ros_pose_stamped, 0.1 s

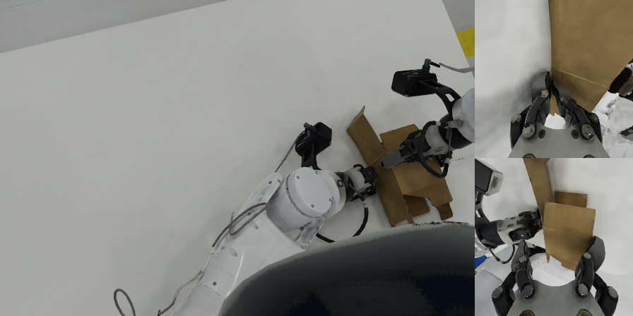R 348 -305 92, -1 40 -92, 3 -92 -40, 103. L 346 -254 11, 15 -75 -65, 12 -64 76, 0. Camera 171 49 1025, 27 -8 -96, -27 -96 0
right_pose: {position: {x: 0.3481, y: -0.3049, z: 0.0915}, orientation: {x: -0.979, y: -0.017, z: 0.003, w: 0.204}}
right_gripper: {position: 0.1028}
left_pose: {position: {x: 0.3463, y: -0.2540, z: 0.0108}, orientation: {x: 0.903, y: 0.085, z: 0.041, w: 0.419}}
left_gripper: {position: 0.0000}

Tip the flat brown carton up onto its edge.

right_pose: {position: {x: 0.3476, y: -0.3018, z: 0.0917}, orientation: {x: -0.979, y: -0.019, z: 0.004, w: 0.203}}
left_pose: {position: {x: 0.3461, y: -0.2541, z: 0.0108}, orientation: {x: 0.903, y: 0.085, z: 0.041, w: 0.419}}
